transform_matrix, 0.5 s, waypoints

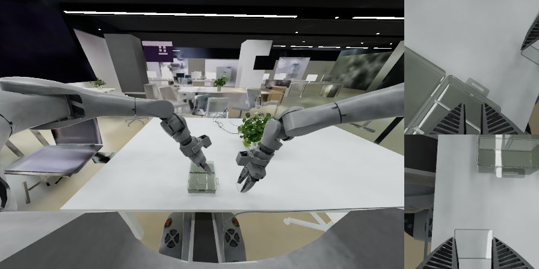R 130 -196 82, 0 22 -97, 100 0 0, 44. L 188 -28 117, 7 -45 -89, -84 -51 19, 20. Base. Camera -240 24 601, 87 -2 -50, -2 -100 2
right matrix: 0.001 1.000 0.003 0.130 0.975 -0.002 0.223 -0.196 0.223 0.003 -0.975 0.082; gripper: 0.044
left matrix: 0.536 -0.841 0.067 0.188 -0.738 -0.506 -0.447 -0.028 0.410 0.190 -0.892 0.117; gripper: 0.020
base: 0.000 0.000 0.000

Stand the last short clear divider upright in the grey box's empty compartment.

right matrix: 0.006 1.000 0.019 0.161 0.928 -0.012 0.372 -0.173 0.373 0.015 -0.928 0.103; gripper: 0.041
left matrix: 0.755 -0.645 0.115 0.183 -0.503 -0.683 -0.529 -0.048 0.420 0.342 -0.841 0.123
